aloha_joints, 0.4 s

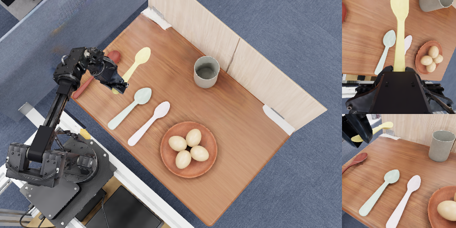R joints 29 -19 37 -26 75 18, 202 38 158, 13 -41 -90, 29 -86 43, 19. Camera 51 -298 1210, 17 18 -97, 67 -74 -2
[0.514, -0.325, 0.645, -0.448, 1.313, 0.313, 0.37]

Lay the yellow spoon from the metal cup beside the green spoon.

[0.711, -0.331, 0.830, -0.446, 1.171, 0.724, 0.00]
